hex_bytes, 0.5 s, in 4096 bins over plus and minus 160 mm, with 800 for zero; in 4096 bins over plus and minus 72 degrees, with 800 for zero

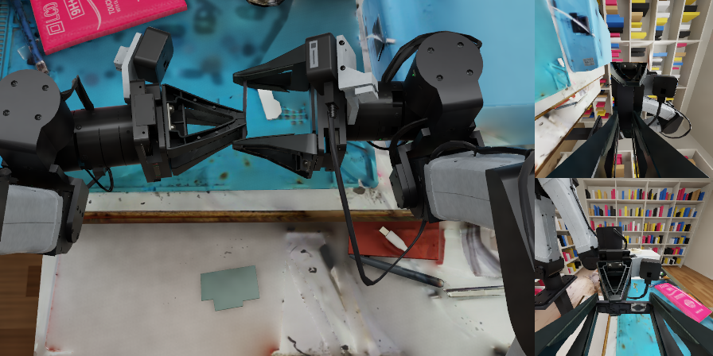R 5 679 320, -100 0 -2, -2 -2 100, 66. L -11 687 310, 99 -1 12, -1 -100 0, 20. Camera 858, 3 94 35, 100 -3 0

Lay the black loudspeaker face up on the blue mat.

7B383978679A7E58077058347F173480785F7F793D
